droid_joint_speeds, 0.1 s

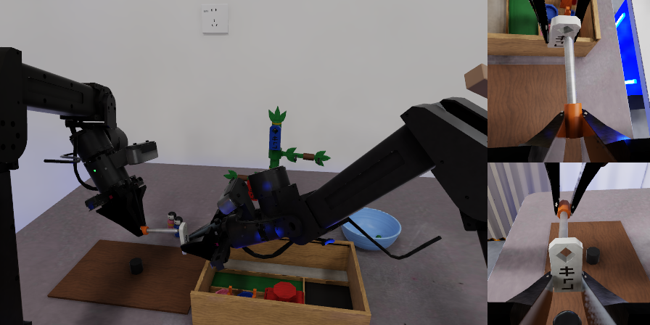R joints 47 115 69 20 -40 -18, 281 154 120, -1 94 -35, 100 0 -4, 24. L joints 5 102 84 -87 29 97, 279 245 144, -20 -50 -84, -98 1 22, 13. Camera -195 -17 478, 92 14 -38, 15 -99 0

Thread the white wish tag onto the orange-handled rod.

[0.05, 0.05, 0.11, -0.07, 0.05, 0.01, 0.85, 0.00, 0.00, 0.00, 0.00, 0.00, 0.00, 1.00]
